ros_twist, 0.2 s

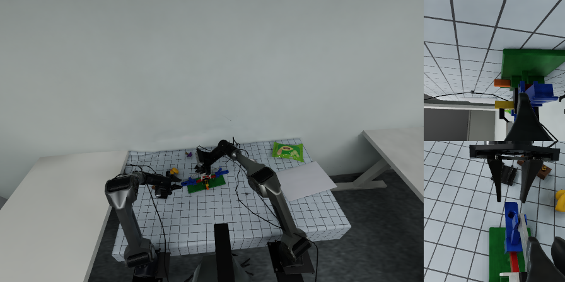R 395 89 177, -12 71 -69, 98 19 3, 15. L 363 202 79, 15 -74 -65, 98 19 1, 36. Camera -113 7 984, 66 -1 -75, -5 -100 -3

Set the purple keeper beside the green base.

right_twist: {linear: {x: -0.020, y: -0.067, z: 0.040}, angular: {x: -0.19, y: 0.09, z: -0.33}}
right_gripper: {position: 0.015}
left_twist: {linear: {x: 0.038, y: 0.021, z: 0.025}, angular: {x: 0.14, y: -0.33, z: -0.20}}
left_gripper: {position: 0.036}
